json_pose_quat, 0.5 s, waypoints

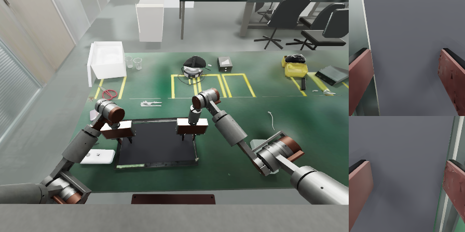R 500 -82 19, -1 7 -100, 5 -100 -7, 53. L 478 271 18, 0 -6 -100, 9 -99 6, 51. Base. Camera 64 0 777, 62 0 -79, 0 -100 1
{"right": {"position": [0.500, -0.082, 0.019], "rotation": [0.033, -0.999, -0.026, 0.005], "gripper": 0.053}, "left": {"position": [0.478, 0.271, 0.018], "rotation": [0.032, 0.998, 0.046, -0.002], "gripper": 0.051}, "base": [0.000, 0.000, 0.000]}

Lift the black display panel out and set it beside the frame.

{"right": {"position": [0.499, -0.082, 0.047], "rotation": [0.038, -0.999, -0.023, 0.002], "gripper": 0.049}, "left": {"position": [0.478, 0.271, 0.045], "rotation": [0.032, 0.998, 0.045, -0.002], "gripper": 0.048}}
